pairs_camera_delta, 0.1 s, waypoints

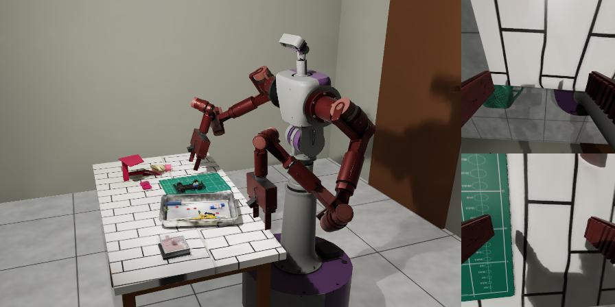R -186 51 2182, -30 90 33, -30 -42 86, 92. L 112 240 1565, 4 94 33, -36 -30 89, 92. Camera 847, 0 -94 -34

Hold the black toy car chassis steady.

R: position x=+13 y=+20 z=-103 rotation rx=-6.0 ry=-6.2 rz=+13.2 | L: position x=+0 y=+0 z=+0 rotation rx=+0.1 ry=-0.1 rz=+0.0
